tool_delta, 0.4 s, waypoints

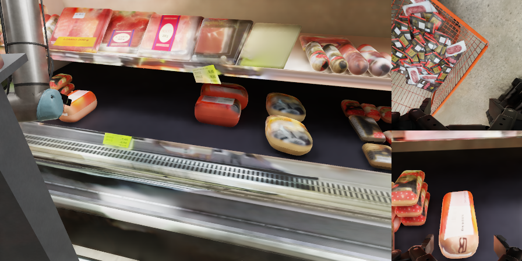R -468 413 800, 23 67 70, 95 0 -31, 88. L -641 -288 -279, -47 88 -8, 14 -2 -99, 87. Camera 508, 0 55 83, 100 0 0

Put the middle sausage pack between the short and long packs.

R500493571501500499500 L500500500
